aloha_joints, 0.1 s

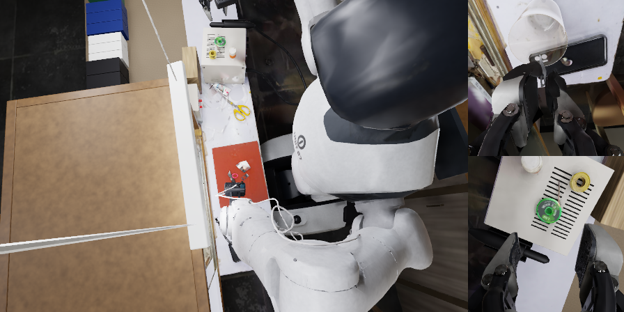R joints 72 -44 -129 -69 -91 -25 -78, 259 -588 298, -9 38 -92, 97 23 0, 56. L joints 128 84 -111 -121 0 -14 -18, 303 159 183, 1 0 -100, -99 16 -1, 4. Camera 318 149 1094, -4 -24 -97, -99 16 0
[2.241, 1.462, -1.938, -2.106, -0.001, -0.245, -0.316, 0.03, 1.261, -0.761, -2.245, -1.205, -1.582, -0.442, -1.360, 0.47]

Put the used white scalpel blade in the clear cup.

[2.258, 1.464, -1.934, -2.100, 0.005, -0.236, -0.311, 0.00, 1.261, -0.761, -2.245, -1.205, -1.582, -0.442, -1.360, 0.47]
